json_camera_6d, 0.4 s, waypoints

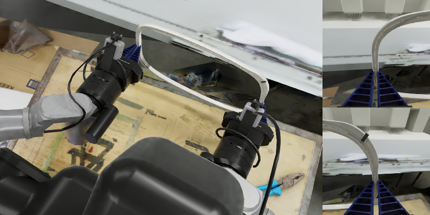R 250 -10 1011, 46 -71 54, 89 40 -23, 9. L -64 -161 1070, 45 -70 56, 89 40 -21, 9. Camera 1100, 0 -36 -93
{"right": {"position": [0.250, -0.010, 1.011], "rotation": [0.049, -0.582, -0.812, 0.888, 0.397, -0.232], "gripper": 0.009}, "left": {"position": [-0.064, -0.161, 1.070], "rotation": [0.082, -0.595, -0.799, 0.891, 0.403, -0.209], "gripper": 0.009}}

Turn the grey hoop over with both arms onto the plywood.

{"right": {"position": [0.248, -0.014, 1.008], "rotation": [-0.050, -0.430, -0.902, 0.882, 0.405, -0.242], "gripper": 0.000}, "left": {"position": [-0.065, -0.166, 1.067], "rotation": [-0.014, -0.444, -0.896, 0.884, 0.414, -0.219], "gripper": 0.000}}
